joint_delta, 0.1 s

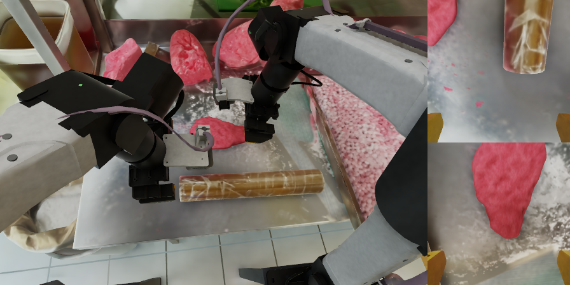R joints 12 106 86 -65 -9 -72, 351 -128 108, 4 18 -98, 99 -11 2, 90. L joints -34 83 65 -60 5 56, 237 58 132, 14 -18 -97, -99 -1 -14, 89. Camera 58 5 561, 45 -9 -89, -10 -99 5

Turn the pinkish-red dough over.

R513534531498495521499 L515488501477497516501
